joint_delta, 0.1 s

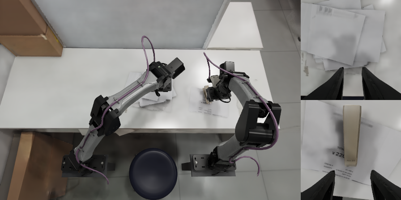R joints -5 102 66 -50 -1 -15, 321 -335 74, 7 1 -100, 17 -98 0, 49. L joints -50 134 130 -75 -14 -48, 350 -45 151, 30 1 -96, -1 -100 -2, 26. Camera -28 8 952, 36 -2 -93, -1 -100 1

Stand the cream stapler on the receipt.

R506391521398488507501 L500500500500500500501
